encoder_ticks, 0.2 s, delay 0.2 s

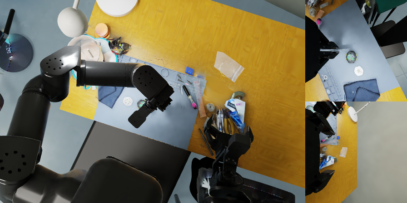R joints 27 -11 -10 -161 -30 78 -8, 364 -217 250, 82 14 -56, 15 -99 -3, 107. L joints -50 22 -85 -84 -48 -41 -72, 330 16 33, 1 0 -100, 31 95 0, 8. Camera 265 10 1281, 4 2 -100, 44 -90 0
2350,1920,1930,219,1711,2931,1954,107,1481,2300,1076,1092,1498,1580,1229,8

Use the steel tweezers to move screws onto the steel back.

2350,1920,1930,219,1711,2931,1954,107,1489,2250,1071,1130,1500,1604,1216,7
